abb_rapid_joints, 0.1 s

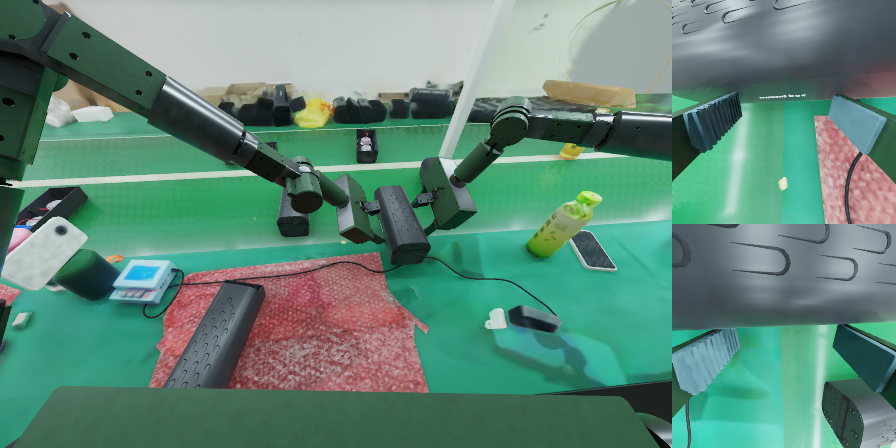R joints 13 58 -12 -93 98 67 -36, 590 -220 92, 20 24 -95, 97 7 23, 86. L joints -39 98 45 -99 -129 5 10, 573 -100 81, 24 -61 -76, -97 -11 -21, 86. Torso joints 543. Base. Head 0 46. Camera 139 -1 527, 70 2 -71, 2 -100 -1
T_ROB_R: MoveAbsJ [13.5,57.7,-11.5,-93.0,98.0,67.0,-36.0], vmax, fine, tool0;
T_ROB_R: g_MoveTo 86.0;
T_ROB_L: MoveAbsJ [-39.1,98.3,44.9,-98.7,-128.7,4.8,9.9], vmax, fine, tool0;
T_ROB_L: g_MoveTo 85.7;
Set_torso [543.3];
Set_base [0.0,0.0,0.0];
Set_head [0.1,45.7];

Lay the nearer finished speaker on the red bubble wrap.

T_ROB_R: MoveAbsJ [16.2,59.3,-13.2,-100.9,95.9,64.5,-23.4], vmax, fine, tool0;
T_ROB_L: MoveAbsJ [-44.3,97.4,46.3,-107.1,-129.1,1.7,10.3], vmax, fine, tool0;
T_ROB_L: g_MoveTo 85.8;
Set_head [0.0,45.7];
